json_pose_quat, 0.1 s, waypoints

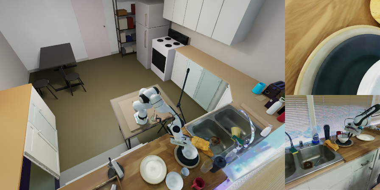R 623 129 90, 26 24 -94, 76 55 35, 7. Camera 973 -524 1436, -64 34 -69, 47 88 0
{"arm": {"position": [0.623, 0.129, 0.090], "rotation": [0.061, 0.446, 0.877, 0.167], "gripper": 0.007}}

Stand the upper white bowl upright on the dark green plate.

{"arm": {"position": [0.620, 0.122, 0.078], "rotation": [0.082, 0.453, 0.874, 0.152], "gripper": 0.000}}
